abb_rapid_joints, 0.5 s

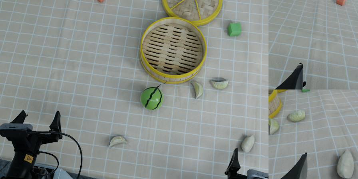R joints 2 1 0 -3 26 9, 170 -306 112, 91 -2 -40, -5 -100 -8, 100. L joints 3 1 -1 0 26 -11, 173 310 122, 92 7 -39, 13 -98 15, 100. Camera 17 5 1017, 30 6 -95, 19 -98 0
T_ROB_R: MoveAbsJ [1.7,0.7,0.3,-3.5,26.0,9.2], vmax, fine, tool0;
T_ROB_R: g_MoveTo 99.8;
T_ROB_L: MoveAbsJ [3.2,1.3,-0.8,-0.5,25.7,-10.5], vmax, fine, tool0;
T_ROB_L: g_MoveTo 99.8;

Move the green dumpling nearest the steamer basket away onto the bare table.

T_ROB_L: MoveAbsJ [-4.6,21.0,-12.0,-5.3,24.5,-15.2], vmax, fine, tool0;
T_ROB_L: g_MoveTo 60.0;
